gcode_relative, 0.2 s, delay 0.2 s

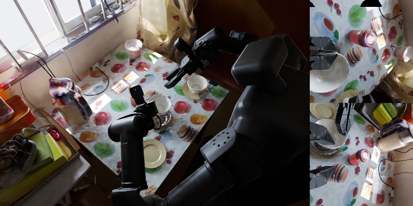R 400 -54 201, 48 42 -77, 40 -89 -23, 55. L 419 80 141, 35 -53 -77, -63 -74 23, 7. Camera 70 529 996, 32 -46 -82, -82 -57 0

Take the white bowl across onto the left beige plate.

T1 G91 G1 X-1.3 Y-8.9 Z13.2 A0.2 B0.4 C-0.1 S69.7
T2 G91 G1 X-7.9 Y20.9 Z-3.3 A0.4 B0.2 C-3.7 S0.0
